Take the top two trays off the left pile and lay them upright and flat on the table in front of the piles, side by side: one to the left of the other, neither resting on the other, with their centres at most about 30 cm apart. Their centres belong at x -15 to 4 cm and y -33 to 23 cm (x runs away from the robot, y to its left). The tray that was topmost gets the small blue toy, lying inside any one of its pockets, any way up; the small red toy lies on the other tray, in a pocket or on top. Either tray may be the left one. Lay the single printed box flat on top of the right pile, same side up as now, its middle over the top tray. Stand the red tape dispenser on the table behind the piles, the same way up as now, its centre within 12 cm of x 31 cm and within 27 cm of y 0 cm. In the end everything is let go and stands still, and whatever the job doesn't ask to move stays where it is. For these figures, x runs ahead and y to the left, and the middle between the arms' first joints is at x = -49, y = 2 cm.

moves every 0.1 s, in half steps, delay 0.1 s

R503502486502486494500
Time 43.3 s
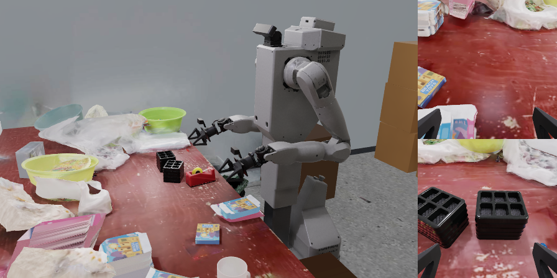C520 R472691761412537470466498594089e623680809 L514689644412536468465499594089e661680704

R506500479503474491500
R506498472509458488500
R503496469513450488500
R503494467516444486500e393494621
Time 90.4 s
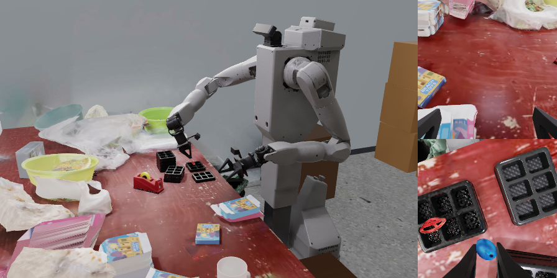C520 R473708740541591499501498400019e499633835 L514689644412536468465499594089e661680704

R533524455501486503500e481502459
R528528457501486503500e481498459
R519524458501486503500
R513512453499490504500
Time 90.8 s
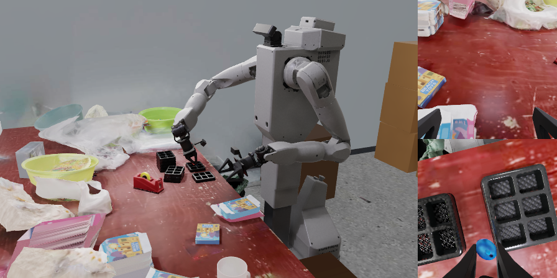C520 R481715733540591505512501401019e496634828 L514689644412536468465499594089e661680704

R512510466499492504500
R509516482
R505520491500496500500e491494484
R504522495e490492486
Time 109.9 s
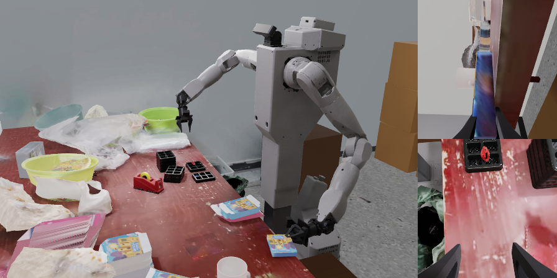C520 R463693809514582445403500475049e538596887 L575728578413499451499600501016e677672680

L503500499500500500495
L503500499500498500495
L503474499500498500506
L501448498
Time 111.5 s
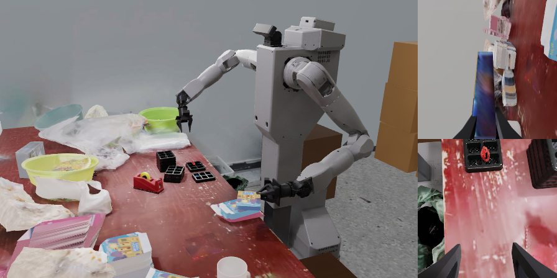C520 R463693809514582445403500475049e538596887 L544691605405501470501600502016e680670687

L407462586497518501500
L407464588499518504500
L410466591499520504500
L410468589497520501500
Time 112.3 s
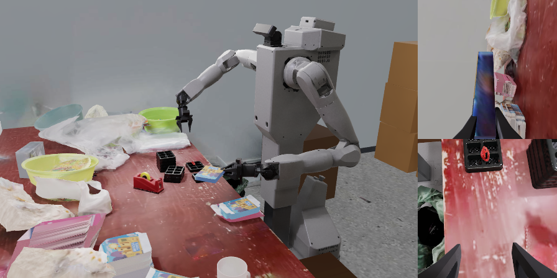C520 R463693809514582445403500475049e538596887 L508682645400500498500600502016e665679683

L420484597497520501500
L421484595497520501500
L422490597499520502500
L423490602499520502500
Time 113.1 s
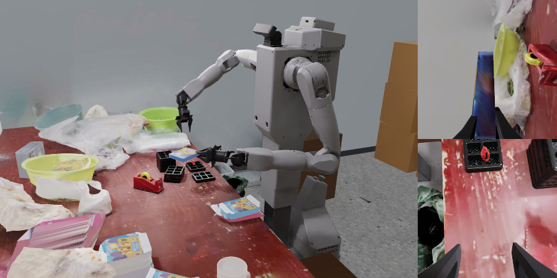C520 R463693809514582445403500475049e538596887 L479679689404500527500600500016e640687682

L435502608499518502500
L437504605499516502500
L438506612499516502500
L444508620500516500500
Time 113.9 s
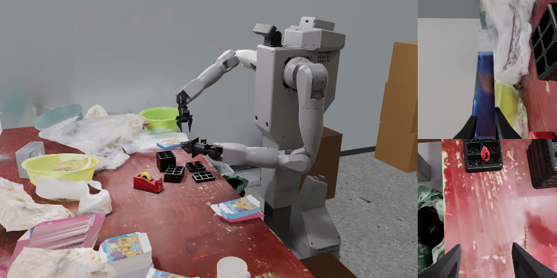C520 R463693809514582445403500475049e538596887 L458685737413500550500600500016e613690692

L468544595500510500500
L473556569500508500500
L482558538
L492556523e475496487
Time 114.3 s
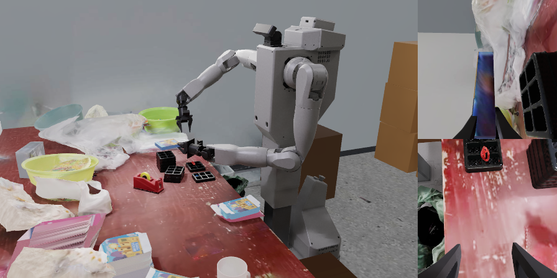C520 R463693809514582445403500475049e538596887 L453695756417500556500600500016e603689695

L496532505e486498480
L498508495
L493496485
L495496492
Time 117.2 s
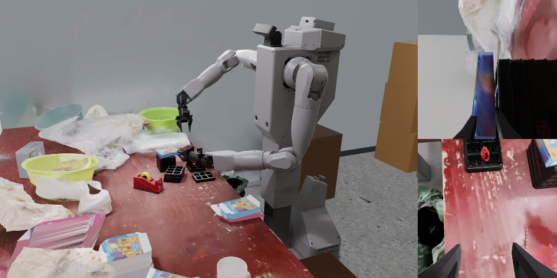C520 R463693809514582445403500475049e538596887 L452706758418500557500600500016e599688691

L499506502500500500532
L499500502500500500522e493500489
Le493500489
hold
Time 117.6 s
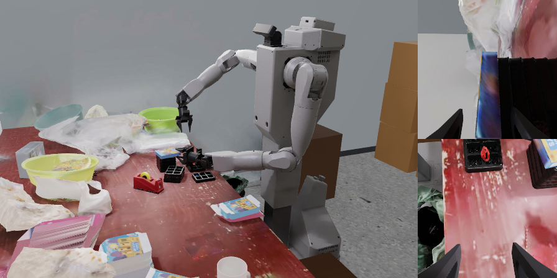C520 R463693809514582445403500475049e538596887 L452706758417499556500600501047e598688691

hold
L501506498
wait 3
L517500489
L533502478
L544496467
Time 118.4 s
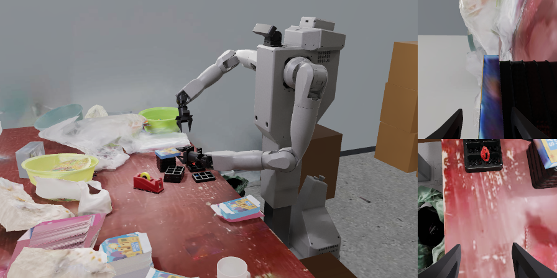C520 R463693809514582445403500475049e538596887 L453705757418499557499600500047e599688690

L552492468
L567468456
L578442443
L582442421
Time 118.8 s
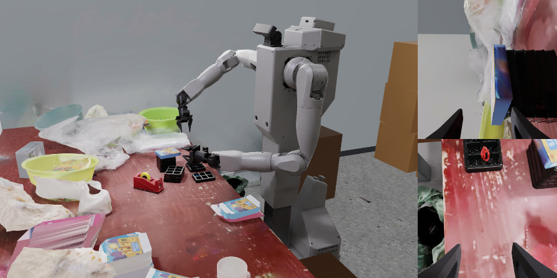C520 R463693809514582445403500475049e538596887 L463700750417500556500600500047e610689682

L580456408
L577466400e579482410
L573470397e576476408
L566482388
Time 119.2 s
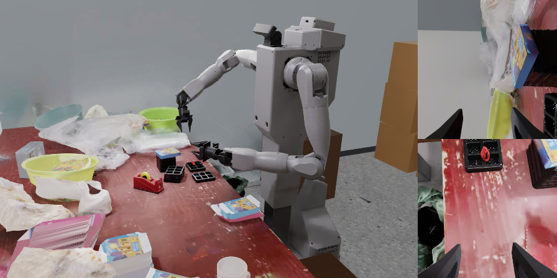C520 R463693809514582445403500475049e538596887 L477689731417498556499600501047e626687668

L561496379
L554500386
L550504391
L541504415
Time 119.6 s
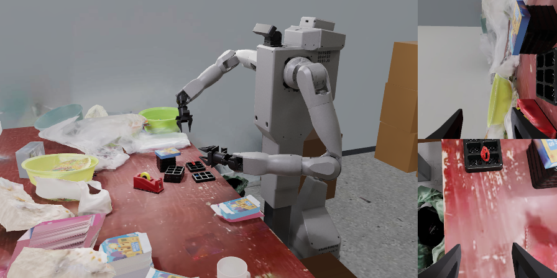C520 R463693809514582445403500475049e538596887 L487687707417499556500600501047e638681652

L532504435
L519504471
L510502497
L505502508
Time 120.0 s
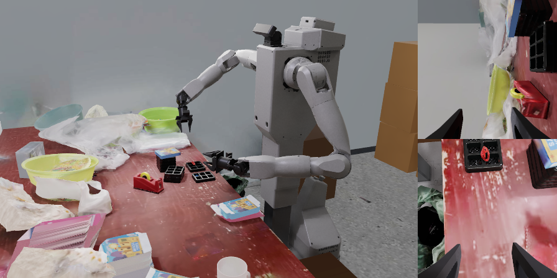C520 R463693809514582445403500475049e538596887 L492687694417501555500600499047e643676643

L504500508
L502500505
L502500507
L502500505
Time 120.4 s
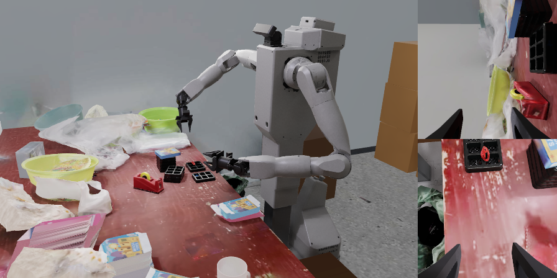C520 R463693809514582445403500475049e538596887 L492687694417501556500600499047e644676643

L502502505
L502502505
L502502505
L502500505
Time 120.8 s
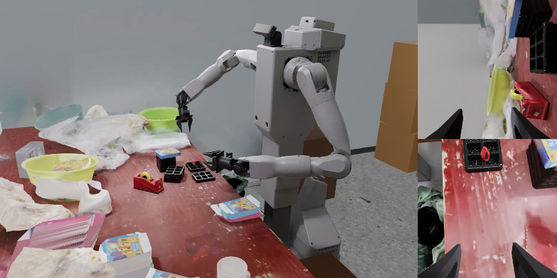C520 R463693809514582445403500475049e538596887 L492687694417501556500600499047e644676643

L502500505
L502502505
L502502505
L502500505
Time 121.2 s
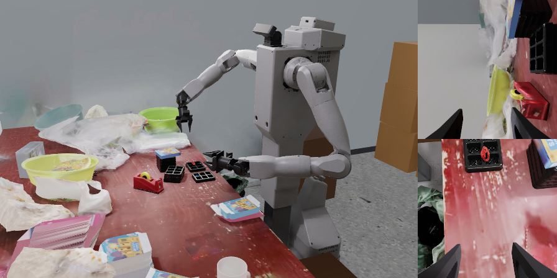C520 R463693809514582445403500475049e538596887 L492687695417501556500600499047e644676643

L503500503
L501500503
done
